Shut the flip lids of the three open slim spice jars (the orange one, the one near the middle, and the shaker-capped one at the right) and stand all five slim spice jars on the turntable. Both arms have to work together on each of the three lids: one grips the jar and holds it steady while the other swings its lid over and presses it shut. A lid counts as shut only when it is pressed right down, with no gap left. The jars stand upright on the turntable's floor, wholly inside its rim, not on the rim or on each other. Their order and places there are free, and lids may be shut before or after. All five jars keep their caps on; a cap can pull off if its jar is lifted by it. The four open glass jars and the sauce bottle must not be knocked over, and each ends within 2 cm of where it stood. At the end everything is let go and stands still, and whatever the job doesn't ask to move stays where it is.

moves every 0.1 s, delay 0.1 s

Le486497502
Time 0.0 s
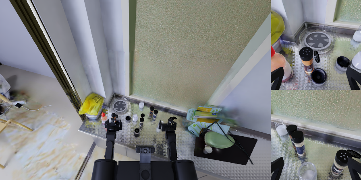C551 R580773391499532595600499502099e592788275 L468775392503536593600501496099e451787277

R503499500 Le472493505
R503499500 Le462489507
R502499500 L498500500e462487509
R502499500 L500500500e465486511
R502499500 L500498502e466485514
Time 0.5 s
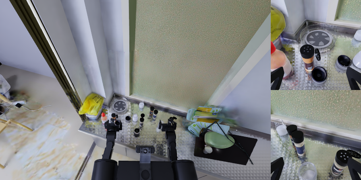C551 R580773391499532595600499502099e592788275 L467778392502538593600500498099e439783280

L500496503e463482518
L499498502e460479520
Le461477520
L500501498e462475521
L498501498e463473523
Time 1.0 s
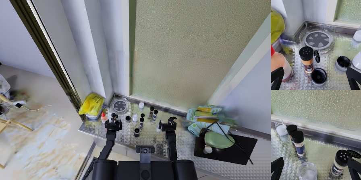C551 R580773391499532595600499502099e592788275 L468776393503537593600500497099e426777286

L498502499e465472525
L497503499e470474523
L497503498
L496503497
L496504498
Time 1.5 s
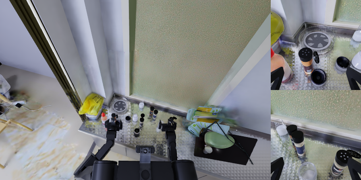C551 R580773391499532595600499502099e592788275 L468776393503536593600501497099e417770293

L497503499
L497500500
hold
hold
hold
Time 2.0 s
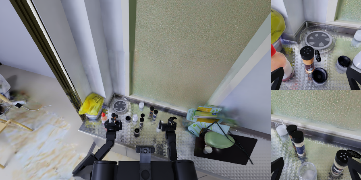C551 R580773391499532595600499501099e592788275 L468776392502537593600501497099e416768294

hold
hold
L496508502498503500490
L492517504496506500490
L480526508495507502476
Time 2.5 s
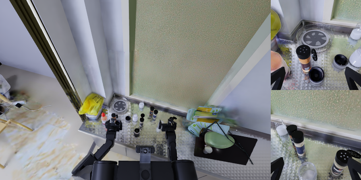C551 R580773391499532595600499501099e592788275 L470778392510538592599499490089e413766294

L474536509493507503482
L473534508493505504490
L478530509494504503485
L483524511496504502485
L484522511496503502492
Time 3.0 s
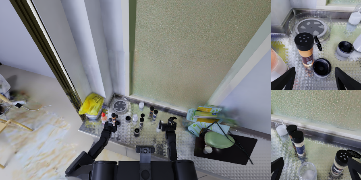C551 R580773391499532595600499501099e592788275 L464790395522546586597499476058e407761293

L485520508496502502500
L487517507497501501500
L491511504
L494509505
L498508506
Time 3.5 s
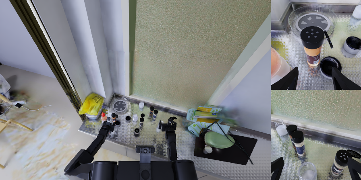C551 R580773391499532595600499501099e592788275 L459796399524549584596499473053e406759296

L499508507
L501508507
L503510506
L505509506
L504508503
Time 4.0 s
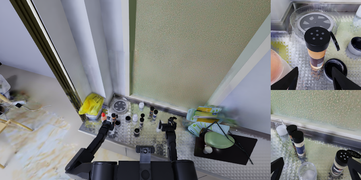C551 R580773391499532595600499501099e592788275 L458797402523549584596500473053e407759298

L503505502
L503505501
L503504501
L503505500
L503504500
L503503500
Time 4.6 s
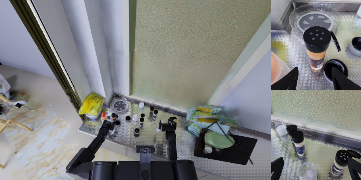C551 R580773391499532595600499501099e592788275 L459798403523549584596500473053e407759298

L501502500
hold
hold
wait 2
L502504505499502500500
L503508511499503500500
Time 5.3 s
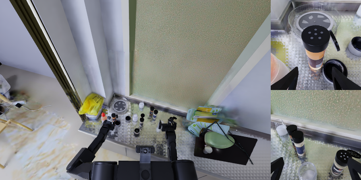C551 R580773391499532595600499501099e592788275 L460799403525550583596500472053e408760299

L502509516
L501509515
L503509512
L503508510
L504506509500500501495
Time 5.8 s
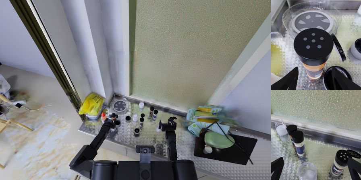C551 R580773391499532595600499501099e592788275 L462803409526550583596499471053e411761304

L504505509500500500495
L503505508
L502505507
L501505507
L501504507
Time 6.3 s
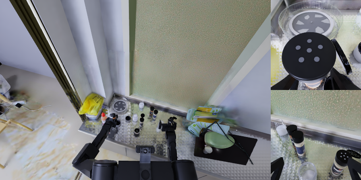C551 R580773391499532595600499501099e592788275 L463806413526550583596499470048e414762307

L501502505500500500495
L500501502501500501495
L499501500500500501478
L500501500500500500481
L500500500500500499488
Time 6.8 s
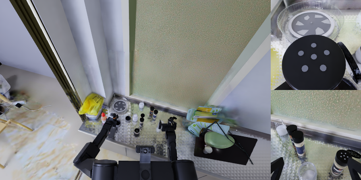C551 R580773391499532595600499501099e592788275 L464806414526550583595500470037e415763309

L500501500500500499488
L504491498500500500488
L508482497
L511473488501496500490
L513465480502492499490
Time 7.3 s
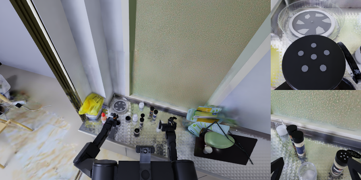C551 R580773391499532595600499501099e592788275 L464802414520552583597502476037e416763308

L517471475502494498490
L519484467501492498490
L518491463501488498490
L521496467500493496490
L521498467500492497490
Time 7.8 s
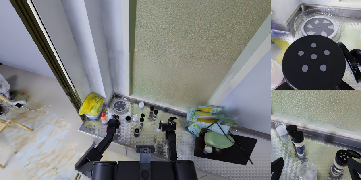C551 R580773391499532595600499501099e592788275 L468794403505550586600502493037e419768302

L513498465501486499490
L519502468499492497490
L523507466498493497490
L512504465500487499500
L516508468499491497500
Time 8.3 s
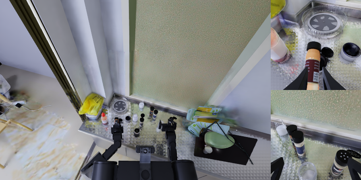C551 R580773391499532595600499501099e592788275 L472792390485548586599503516023e428776298

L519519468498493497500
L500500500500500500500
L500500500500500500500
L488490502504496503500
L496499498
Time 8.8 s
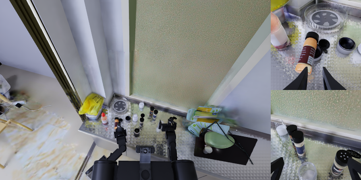C551 R580773391499532595600499501099e592788275 L476793384479547586597500524023e435780294

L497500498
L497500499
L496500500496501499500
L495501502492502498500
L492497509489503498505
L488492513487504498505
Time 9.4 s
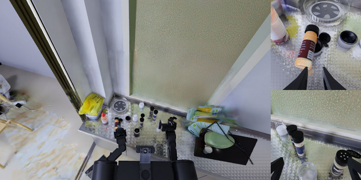C551 R580773391499532595600499501099e592788275 L477797383483561578598501520025e433778297

L487489515487505497507
L487491514486504497505
L487492513486504498507
L488493514486504497505
L485495513485503498506
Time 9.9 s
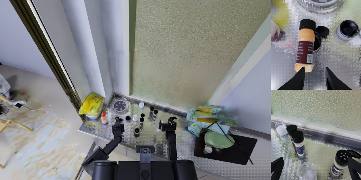C551 R580773391499532595600499501099e592788275 L475795388497582557599497510034e426771309

L483497514485503499500
L484497514485503498506
L483497514484503498505e482469528
L483498514484503498507e482465529
L478496516485504501505
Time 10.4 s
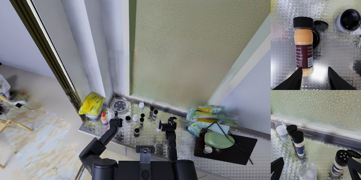C551 R580773391499532595600499501099e592788275 L472795392507595529600492501042e422760321

L484501512483503499507
L485502512483502498505
L487501513483503498506e490459531
L481499514484504501500
L477502514484502501506
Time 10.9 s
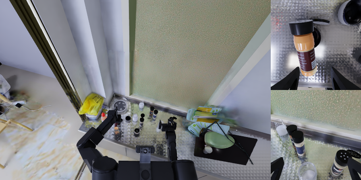C551 R580773391499532595600499501099e592788275 L471795396515599497599485494051e419746334

L480507510484501500505
L483507507490500502500
L487507504496499502500e500481510
L495508500e499487506
L492508499499501503500
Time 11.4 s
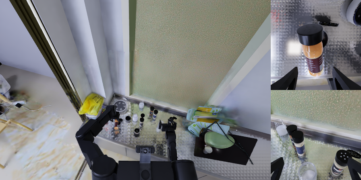C551 R580773391499532595600499501099e592788275 L468798398516597480598482494054e419733343

L492507500
L494507500498499500500
L497506499e500486507
L497504499e499486506
L491499502501500504500
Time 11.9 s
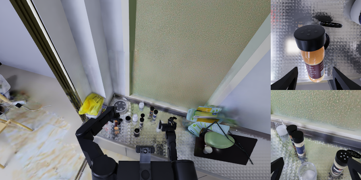C551 R580773391499532595600499501099e592788275 L468801397516596478598482493054e420731345

L494497502
L495498501
L494498501
L495498501
L498499501
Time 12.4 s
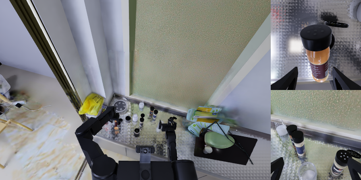C551 R580773391499532595600499501099e592788275 L466801398515596478598483495054e420729346

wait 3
L503503500498499500500
L505506499495497500500
L506510499494496500500
L512512500493497499500e517493515
L513515497493497499500e517492516
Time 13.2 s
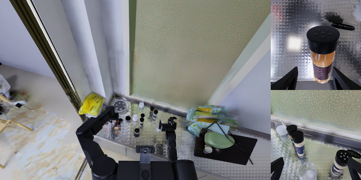C551 R580773391499532595600499501099e592788275 L468803397521594472598479502054e422729347

L503516499496499504500
L504515497497499501500
L505515495
L506512494499500500492e507497506
L506511492498501500492e506494506
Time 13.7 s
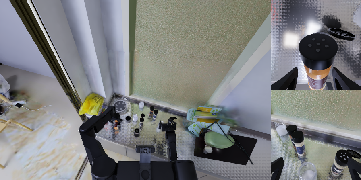C551 R580773391499532595600499501099e592788275 L470808398521593471598480506052e426727351

L499506496499502503492
L502498503
L503499501500501500479
L503501499500501500480e505492506
L503501500500501500488e505490507
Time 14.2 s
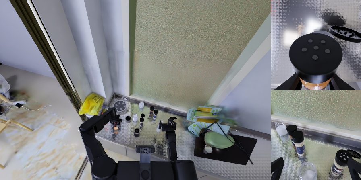C551 R580773391499532595600499501099e592788275 L470809396520593469598481506037e427726352

L499500501500502502488
L502491499499500500488
L503481498
L503476499507500499490
L504475497514501499490
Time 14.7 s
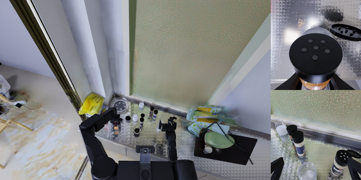C551 R580773391499532595600499501099e592788275 L471805397517595472599484504037e425722352

L500483489516502499490e471483484
L503489485517503499490e473489483
L507491483517504499490
L508495480517504499490
L507500476516503499490
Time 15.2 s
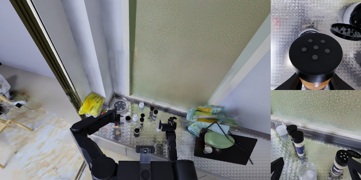C551 R580773391499532595600499501099e592788275 L471797397516598508599484497037e415719345

L507504472514503499490
L507504473514503499490
L507502476516503498490
L506504475515502498490
L504506473514502499490
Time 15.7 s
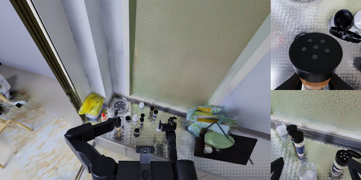C551 R580773391499532595600499501099e592788275 L474795392517591537599486490037e408723338

L506507473515502500490
L506507474515502499490
L507509473514503499490
L504510474514502500490
L504512474513502500490e497524480
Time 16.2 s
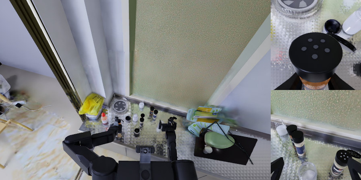C551 R580773391499532595600499501099e592788275 L477793387518569570598492483037e405733329

L504514474513502500490e499525479
L503516473513501499490
L505513477514502500490
L506516476512502500490
L506519478512502500490
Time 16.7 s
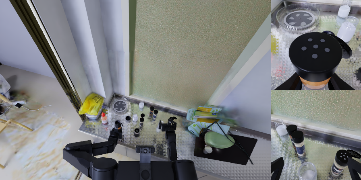C551 R580773391499532595600499501099e592788275 L478793381520541589598498479037e406743321

L507525480506502500490
L503529485
L501523490498500500490
L501519492499500500490
L503521489498501500490
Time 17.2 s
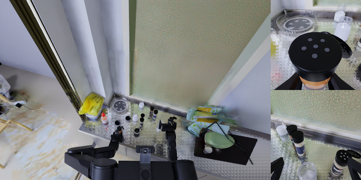C551 R580773391499532595600499501099e592788275 L479799377520533592598500478037e407749317

L502516491
L501515492498501500504
L501515492
L501517491497500500500
L502514491497500500500
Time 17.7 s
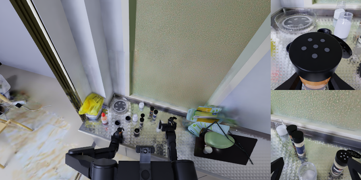C551 R580773391499532595600499501099e592788275 L479802377521532592598501478037e408751317

L503511492497500499500
L502509492497501499500
L501509492497501500500
L500510491497500500500
L500509492
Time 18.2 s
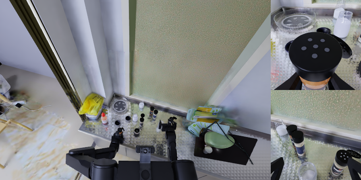C551 R580773391499532595600499501099e592788275 L480802377521532593598501478037e409751316

L500508493
L501505495
L501503497
L500502499
hold
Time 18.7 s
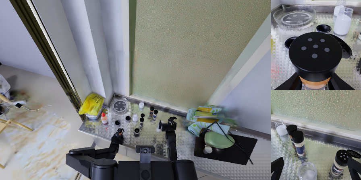C551 R580773391499532595600499501099e592788275 L480804376521534592598500478037e409752316

hold
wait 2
R488504497500497500493 L500500499500500500514
R476508493500493500493 L500500499500500500506
R467513489499490500483 L501500499500500500518
R463515487498490500487 L501500499500500500513
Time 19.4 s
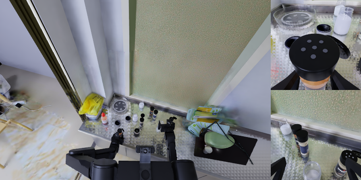C551 R574775390493532595600498508086e592788273 L480804376521534592598500478049e409752316

R462513488499490501493 L501500499500501500509
R473509491499493501500
R474510491498493501487 L499498497
R469511490499492501487 L498496494
R461514488499490501493 L497497491
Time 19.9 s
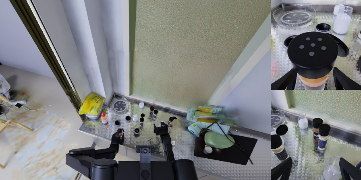C551 R560778385479532593597498523065e591788270 L480805375520534592598500478057e409752316

R472512491499493500500 L498497493
R473513492498493500488 L494494488
R469514490498492500488 L491491482
R461517487498490500493 L492491475
R473514491498493501500 L495494482
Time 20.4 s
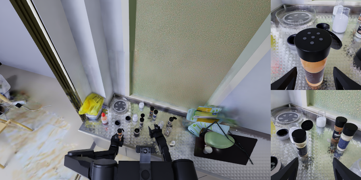C551 R545783381466532588593498537053e590788269 L478803368520534592598500478057e406750313

R474513491498493501487 L494491488499504500500
R469513490499492500487 L491489492499507501500
R461516487498490500493 L486487491500508501500
R472513491498493500500 L489487499502505501500
R473513491498493500487 L492486506502506501500
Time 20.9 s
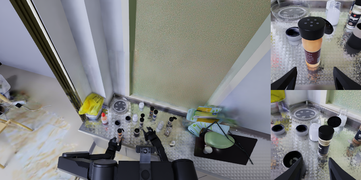C551 R531787377454533583587499549040e588788270 L475801361529538588595499469057e400744310

R469513490499491500487 L494486508501509501500
R461515488499490500493 L486485509501510503500
R473510493499494500500 L486488509502506503500
R472509493498493501488 L488490510502506502500
R468510492499491500488 L492490508501510501500
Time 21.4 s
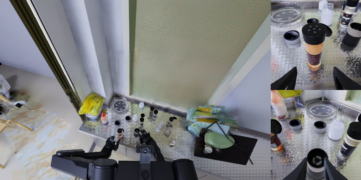C551 R519793372444534575580499560022e586789271 L476798360544539581589496454057e395735310

R461512491499490500492 L485488512502510503500
R472506496500493500500 L480492514502504505500
R472506496500493500491 L485493511502506504500
R469508496501492500491 L491491508501510502500
R460511493500490500500e493501521 L482489513501509504500
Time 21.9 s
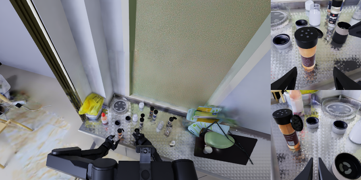C551 R504798368434534566571500571000e583789275 L475796360558541571579495438057e392726310

R472507496500493500505e497500518 L480492514503505504500
R478507504500496500500 L483491513502508504500
R480508510500498500500 L486491509500514504500
R483506509 L477485517502515505500
R489500504 L473487519502514506500
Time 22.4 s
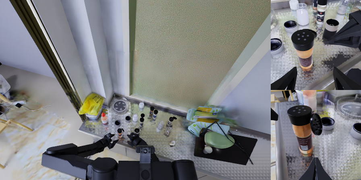C551 R493802368429535561565501576000e581790281 L472793360572544554562495421057e389718309

R497499502e504499509 L475488519503514506500
R498500502e506499510 L478488517502515505500
R498499501 L480490518502514505500
R504502502 L482491521503514505500e502495506
R503503502 L491495519503508503500e503501506
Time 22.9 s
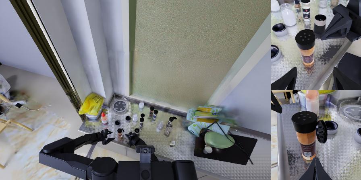C551 R492801368428534561565500576000e580790283 L465790361582550527534496406057e388711311

L500497521504500501500
L506500509
L506500506
Re506499506 L506501506500501500500
Re506499506 L506501505
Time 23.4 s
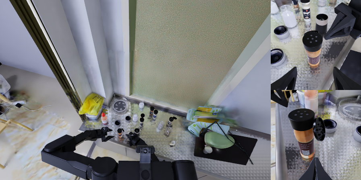C551 R492801369429534561566501576000e581789284 L466790367582550529533499406057e389713313

L503500505
L499498504
L498498504
L498498504
L499499503
L499499503
L499499502
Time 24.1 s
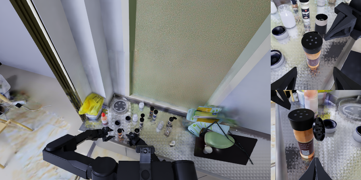C551 R492801369429534561565500576000e582789285 L467791367582550528533499406057e390713314

L500498502
L500498502
L501498502
L501498501
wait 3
L506503504500502500500
L511507508
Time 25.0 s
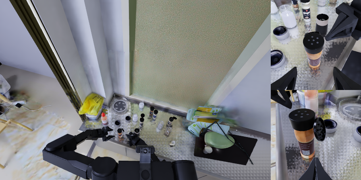C551 R492801369429534561565500576000e582789285 L467791368582550528532499405057e391714315

L516510511501502500500
L516512508
L514513506
L514515504
L516516502
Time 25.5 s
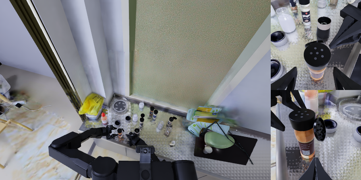C551 R492801369429534561565500576000e582789286 L476794373583549527531501405057e395719321

Re505499505 L516516502
Re505499505 L512516498
L508516496
R504502501 L502514494497500501486
R502501500 L500511494498500501486
